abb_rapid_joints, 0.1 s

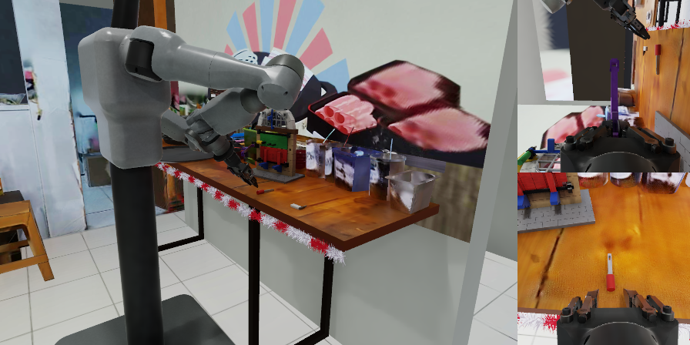R joints 10 36 -91 136 97 14 74, 374 -137 46, 66 6 -75, 9 -100 0, 39. L joints 12 -33 54 -77 54 -38 -48, 491 106 128, 25 -97 1, 0 -1 -100, 10. Camera -308 -1114 399, 57 78 -25, 81 -58 1
T_ROB_R: MoveAbsJ [10.2,36.1,-90.7,135.8,97.2,14.1,74.4], vmax, fine, tool0;
T_ROB_R: g_MoveTo 38.7;
T_ROB_L: MoveAbsJ [12.3,-33.1,54.3,-76.5,53.6,-38.5,-47.7], vmax, fine, tool0;
T_ROB_L: g_MoveTo 9.8;

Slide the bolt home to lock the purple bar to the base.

T_ROB_R: MoveAbsJ [9.5,37.4,-90.6,132.3,97.8,14.3,72.4], vmax, fine, tool0;
T_ROB_R: g_MoveTo 39.4;
T_ROB_L: g_MoveTo 0.0;
